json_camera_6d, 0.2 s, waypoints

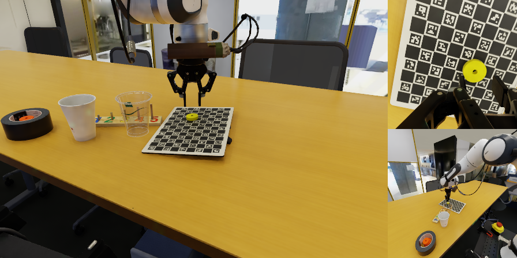R -5 -79 763, 1 90 44, -100 3 -5, 39. Camera 332, -1 -90 -44
{"arm": {"position": [-0.005, -0.079, 0.763], "rotation": [0.060, 0.440, -0.896, -0.998, 0.034, -0.050], "gripper": 0.039}}

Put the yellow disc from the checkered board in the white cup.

{"arm": {"position": [-0.005, -0.075, 0.763], "rotation": [0.059, 0.439, -0.897, -0.998, 0.035, -0.049], "gripper": 0.041}}
